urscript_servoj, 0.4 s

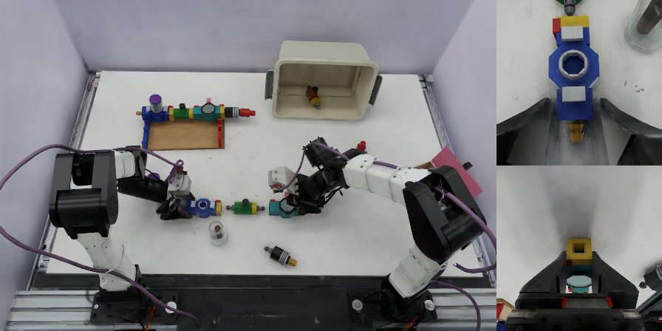R joints 30 97 54 -32 -25 -55, 256 -104 32, 2 50 -87, -100 2 -1, 30. L joints 4 105 50 -44 60 100, 258 194 24, -4 -87 -50, -100 3 2, 46. Camera -184 49 954, 52 -1 -85, -1 -100 1
servoj([0.5210, 1.6862, 0.9504, -0.5528, -0.4349, -0.9585]) # right
rq_move(174) # right
servoj([0.0671, 1.8374, 0.8662, -0.7743, 1.0402, 1.7514]) # left
rq_move(129) # left

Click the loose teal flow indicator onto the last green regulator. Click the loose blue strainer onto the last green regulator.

rq_move(255) # right
servoj([0.0554, 1.8284, 0.8646, -0.7601, 1.0337, 1.7271]) # left
rq_move(255) # left
